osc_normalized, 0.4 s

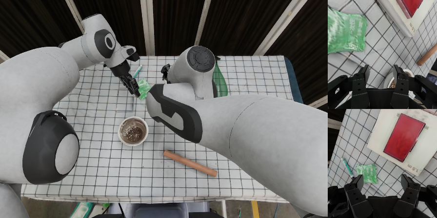R 586 -70 178, 30 18 -94, -80 -48 -35, 68. L 602 85 103, -44 -35 -83, -60 -57 56, 44. Camera 218 -32 838, 38 -2 -93, -2 -100 1

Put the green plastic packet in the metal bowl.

[0.231, 0.153, -0.115, 0.052, -0.078, 0.114, -0.49, -0.008, 0.129, -0.064, -0.060, 0.055, 0.088, 0.07]
